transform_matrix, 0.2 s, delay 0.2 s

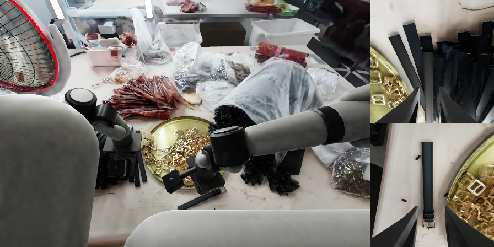R 298 14 79, -4 6 -100, 92 38 -1, 31. L 399 246 72, 0 5 -100, -5 100 5, 22. Base. Camera 63 63 589, 69 -1 -72, -1 -100 1
right matrix: -0.382 0.923 -0.035 0.298 0.921 0.384 0.063 0.014 0.072 -0.008 -0.997 0.079; gripper: 0.031
left matrix: -0.999 -0.051 0.002 0.399 -0.051 0.998 0.046 0.246 -0.005 0.045 -0.999 0.072; gripper: 0.022
base: 0.000 0.000 0.000

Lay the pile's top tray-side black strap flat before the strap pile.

right matrix: -0.390 0.921 -0.016 0.290 0.921 0.390 0.019 0.024 0.024 -0.008 -1.000 0.062; gripper: 0.030
left matrix: -0.999 -0.053 0.001 0.405 -0.053 0.997 0.051 0.246 -0.003 0.051 -0.999 0.055; gripper: 0.023
base: 0.000 0.000 -0.001
